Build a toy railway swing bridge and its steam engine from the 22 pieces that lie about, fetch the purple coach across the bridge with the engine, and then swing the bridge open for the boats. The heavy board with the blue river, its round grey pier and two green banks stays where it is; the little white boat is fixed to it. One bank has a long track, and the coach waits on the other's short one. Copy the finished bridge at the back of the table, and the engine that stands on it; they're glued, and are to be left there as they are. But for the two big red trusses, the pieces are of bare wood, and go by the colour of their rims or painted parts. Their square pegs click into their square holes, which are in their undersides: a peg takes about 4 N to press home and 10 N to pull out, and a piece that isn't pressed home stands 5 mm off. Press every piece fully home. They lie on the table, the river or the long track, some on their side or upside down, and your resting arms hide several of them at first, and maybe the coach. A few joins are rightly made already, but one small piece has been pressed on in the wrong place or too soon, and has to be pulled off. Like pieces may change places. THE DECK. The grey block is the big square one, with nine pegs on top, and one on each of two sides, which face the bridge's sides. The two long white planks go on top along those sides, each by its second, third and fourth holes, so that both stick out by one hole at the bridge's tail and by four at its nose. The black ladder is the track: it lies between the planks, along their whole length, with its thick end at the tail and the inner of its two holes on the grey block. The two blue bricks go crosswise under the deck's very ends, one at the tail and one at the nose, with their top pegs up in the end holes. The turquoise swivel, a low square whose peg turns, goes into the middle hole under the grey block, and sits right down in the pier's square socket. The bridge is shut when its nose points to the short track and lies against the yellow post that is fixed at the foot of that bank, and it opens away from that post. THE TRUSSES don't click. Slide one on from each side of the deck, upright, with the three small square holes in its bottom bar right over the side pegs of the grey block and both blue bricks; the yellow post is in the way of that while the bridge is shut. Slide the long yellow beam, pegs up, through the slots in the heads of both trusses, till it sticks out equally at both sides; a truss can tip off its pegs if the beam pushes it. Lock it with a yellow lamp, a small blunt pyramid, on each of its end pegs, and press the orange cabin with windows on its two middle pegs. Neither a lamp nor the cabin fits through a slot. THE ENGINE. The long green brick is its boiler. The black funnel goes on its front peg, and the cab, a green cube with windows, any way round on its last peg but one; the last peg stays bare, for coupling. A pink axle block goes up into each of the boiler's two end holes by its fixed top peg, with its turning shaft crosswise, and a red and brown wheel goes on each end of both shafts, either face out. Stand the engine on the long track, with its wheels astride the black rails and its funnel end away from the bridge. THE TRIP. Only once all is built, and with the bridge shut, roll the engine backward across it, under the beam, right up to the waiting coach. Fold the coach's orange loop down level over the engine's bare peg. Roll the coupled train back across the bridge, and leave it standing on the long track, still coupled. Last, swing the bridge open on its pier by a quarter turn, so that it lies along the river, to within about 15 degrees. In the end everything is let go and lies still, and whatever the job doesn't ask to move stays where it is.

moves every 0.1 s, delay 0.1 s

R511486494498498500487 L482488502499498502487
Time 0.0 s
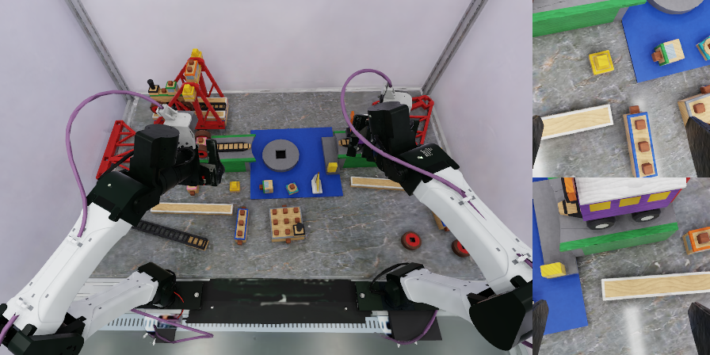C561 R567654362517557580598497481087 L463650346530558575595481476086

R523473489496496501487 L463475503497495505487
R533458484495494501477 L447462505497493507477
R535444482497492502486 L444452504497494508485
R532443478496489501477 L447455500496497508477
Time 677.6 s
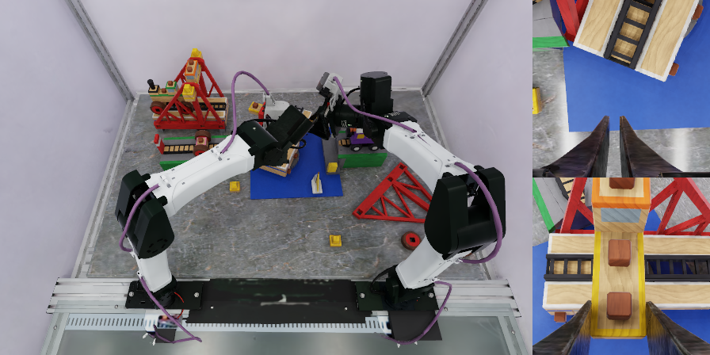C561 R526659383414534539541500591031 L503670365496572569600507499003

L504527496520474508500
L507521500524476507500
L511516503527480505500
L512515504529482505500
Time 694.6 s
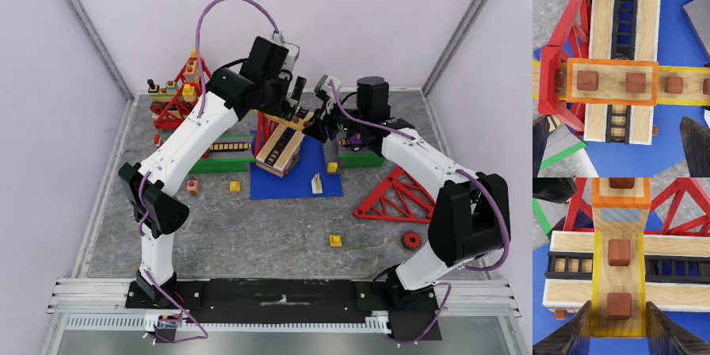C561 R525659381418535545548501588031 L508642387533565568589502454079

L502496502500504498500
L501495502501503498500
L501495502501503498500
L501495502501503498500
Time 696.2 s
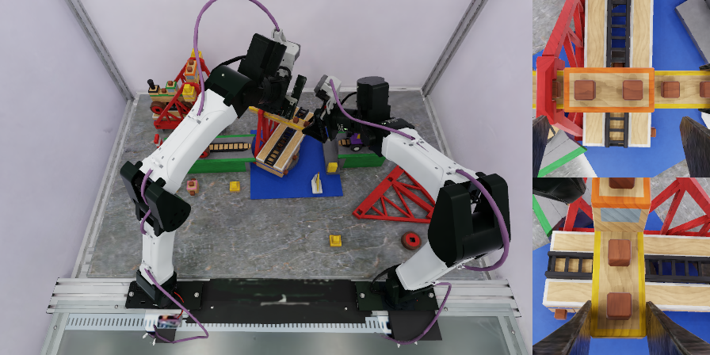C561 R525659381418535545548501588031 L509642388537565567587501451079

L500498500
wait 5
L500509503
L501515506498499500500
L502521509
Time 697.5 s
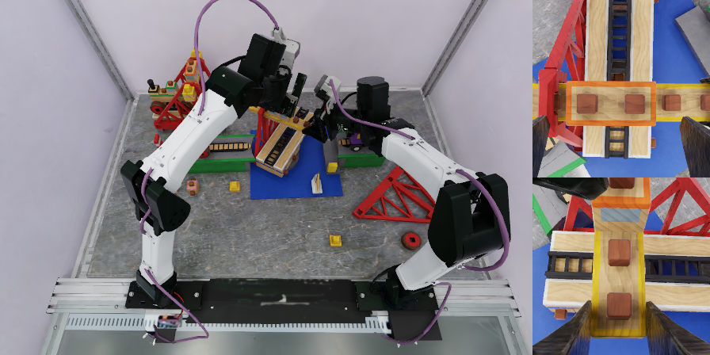C561 R525659381418535545548501588031 L510643390538562568587501451079

L502525507497500501500
L502521506
L502525506497500501500
L502528505496500502500
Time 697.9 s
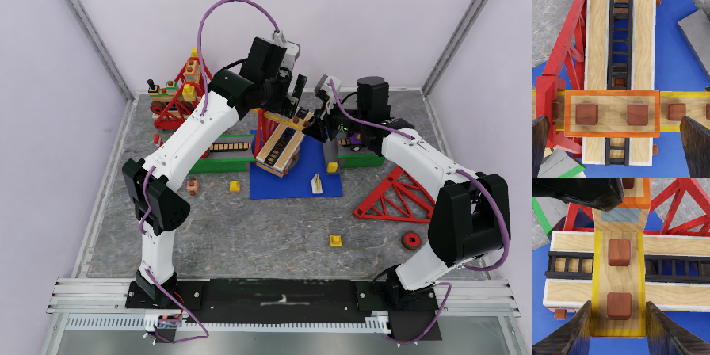C561 R525659381418535545548501588031 L510645392538562569587500451079

L502526505496500502500
L502524504496500502500
L501524503496500502500
L501525503495500502500
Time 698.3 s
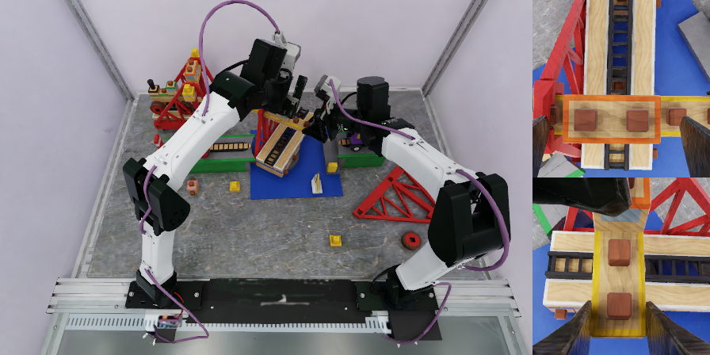C561 R525659381418535545548501588031 L511645392538561569587500451079

L500525503495500503500
L500525502495500503500
L500523502495500503500
L500516500496500502500
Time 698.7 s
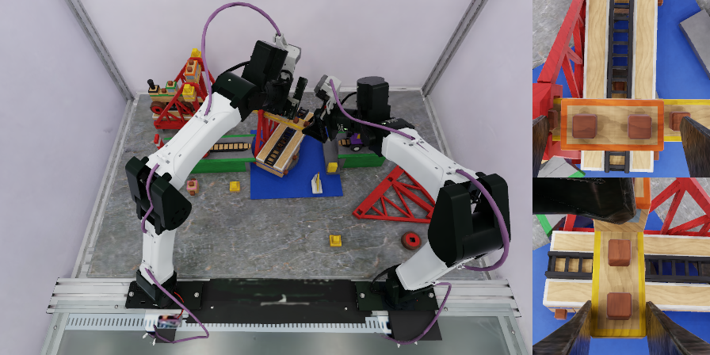C561 R525659381418535545548501588031 L511649393537563568587501452079

L500506500
L499499498
L499497498
L499497498
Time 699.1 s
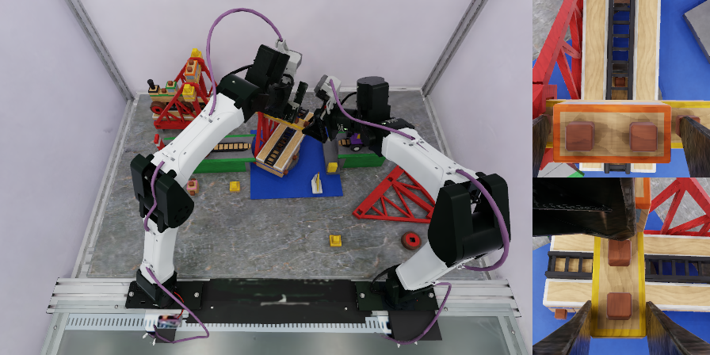C561 R525659381418535545548501588031 L511652393536565566587500451079

L499497498
L499497498
L499497498
L499497498
L499497498
L499497498
L499498498
L499497498
L499498498
L499498498
L499498498
L499498498
L499498499
L499498499
L499498499
L499498499501500500470
L500498500501500500470
L500498501501500499479
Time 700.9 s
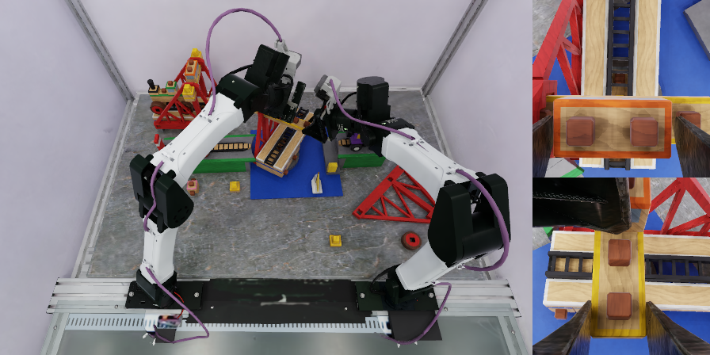C561 R525659381418535545548501588031 L510652393536566566587500452067

L501498501501500499487
L501498501501500499487
L501498501501500499487
L501498502
L502498502
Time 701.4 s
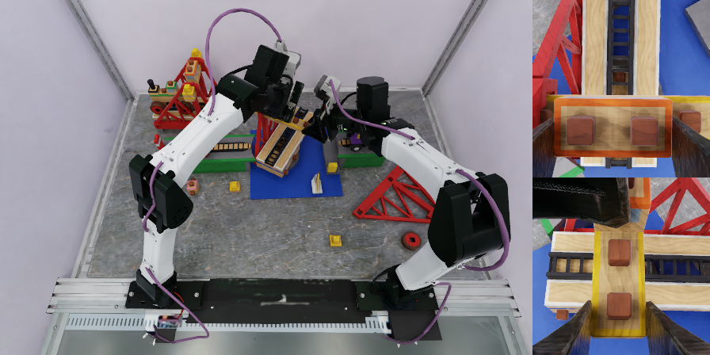C561 R525659381418535545548501588031 L510652392536566566588501452063

L502498502
L502498502
L502498502
L502498502
L501498502
L501498502
L502498502
L501498502
L501498502
L501498502
L501498501
L501498501
L502498501
L501498501
L501498501
L501498501
L501498501
L501498501
L501498501
L501499501
L501498501
L501498501
L501498501
L501499501
L501499501
R500499500500500500508 L501499501
R500499501
R500499500500500500525
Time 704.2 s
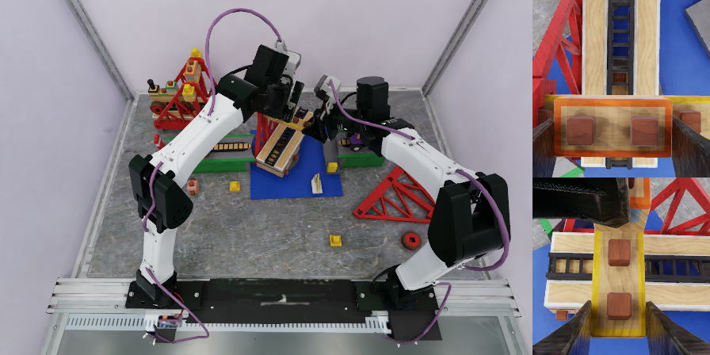C561 R525659381418535545548501588031 L510652393536566566588501452063

R500500500500500500524
R500500500500500500519
L498501500
L498501500
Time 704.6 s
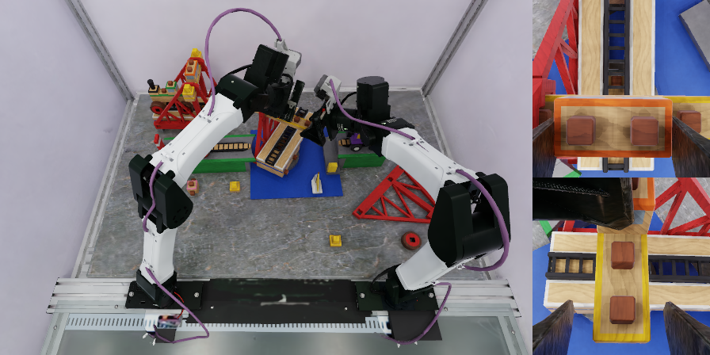C561 R525659381418535545548501588055 L511652393538565566587499451063

L498501500
L498501500
L498501500
hold
R505495499
R510490497
R517478493
R523466489
R519466489503499500500
R510471489505498501500
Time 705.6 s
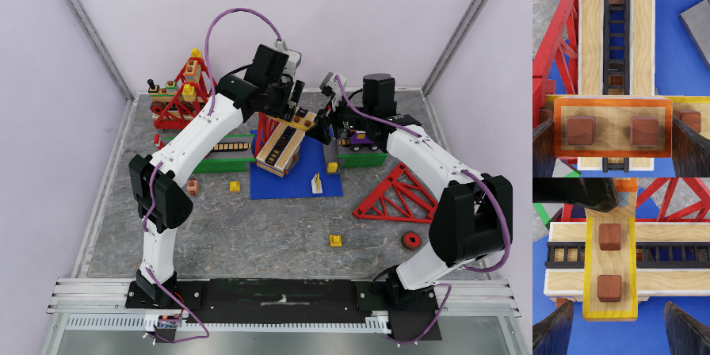C561 R530657381419537545550504586055 L511652393538565566587499451063

R502481489504497501500
R500490492503497500500
R500492493502497500500
R499491494503498500500
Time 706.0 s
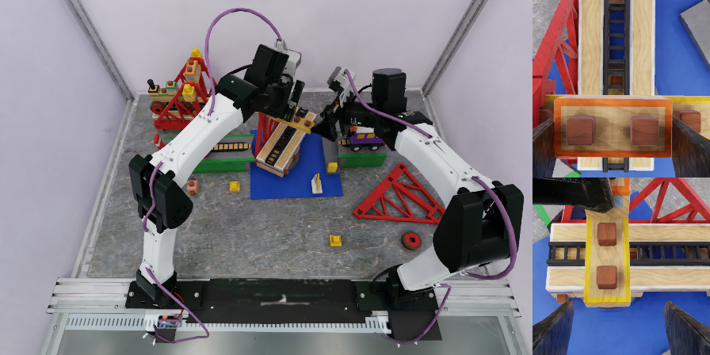C561 R532653380419536546550503587055 L511652393538565566587499451063

R499490495503498500500
R499490497503499501500
R500493498
R500497500
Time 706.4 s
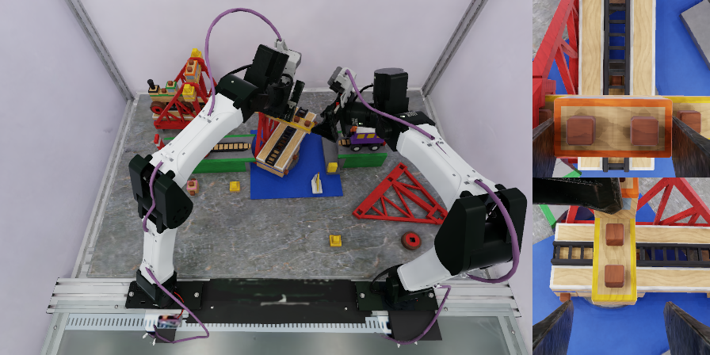C561 R532651379418536545549502587055 L511652393537565566587499451063

hold
R500501501
hold
hold
R500501501
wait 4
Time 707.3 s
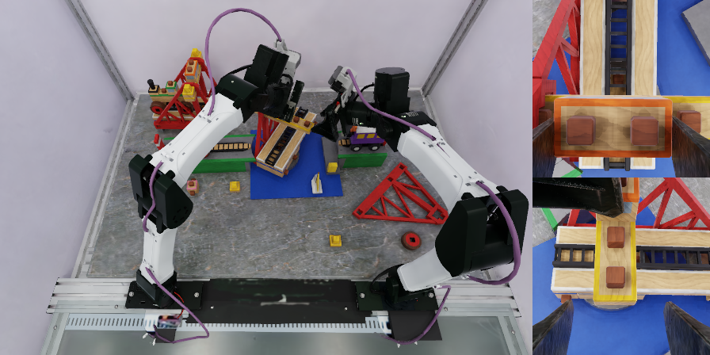C561 R532650379418535545548501588055 L511652393537565566587500452063

R500502501
R500502501
R500503500
R500503500
R500503500
R500503500
R501503500 L500501499
R501503500 L499502498499501499490
R500503500 L498502498
R500503500 L499502498
R500503500 L498502498
R501503500 L498502498
R500503500 L498502498
R500503500 L498502499
R500502500 L498502498
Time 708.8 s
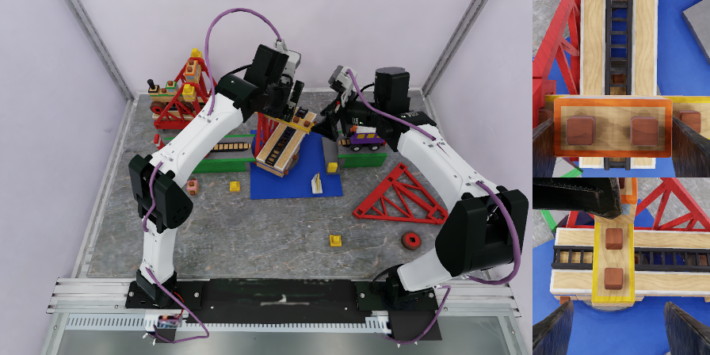C561 R532650379418534545548501588055 L510652393537566566588500452063

R500502500 L499501498
L499501498
hold
hold
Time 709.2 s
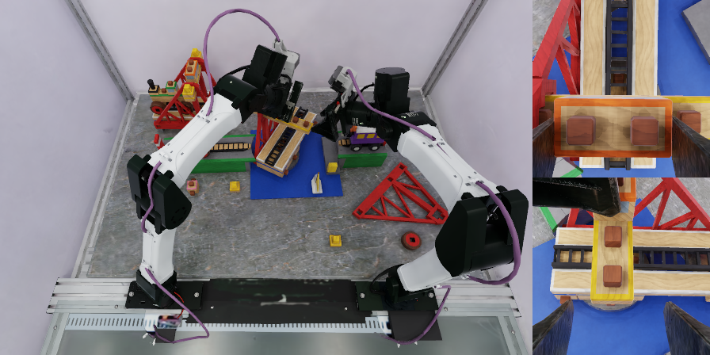C561 R532650379418534545548501588055 L510652393537565566587499451063

hold
hold
L501501498
L501501498
L502501497
L503501497
L503501497
L503501497
L503501497
L503501497
L502501497
L501501498
hold
L501501498
hold
L501501498
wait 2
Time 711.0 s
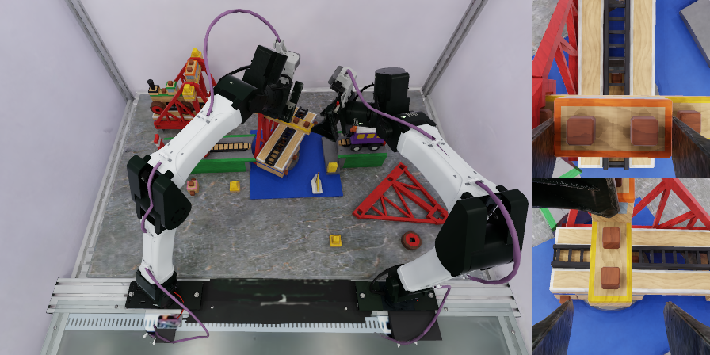C561 R532651379418535545549501587055 L511652392538565566587499451063

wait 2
R507504498494505501500
R513508496488510502500
R518511493482514503500
R522512491479517504500
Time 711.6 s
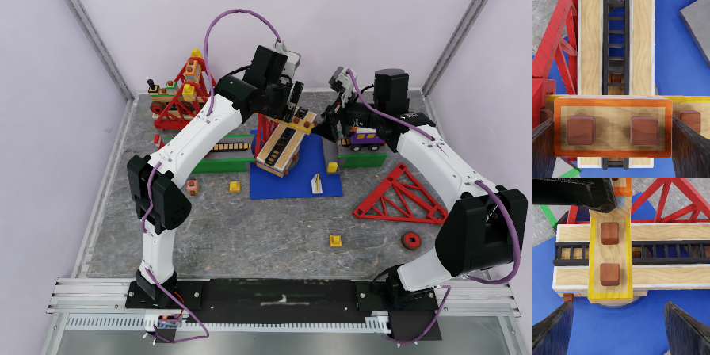C561 R533653379419537546552507585055 L511652392538565566587499451063

R524509490479519504500
R525506488479520505500
R524503487480520505500
R524502487480520506500
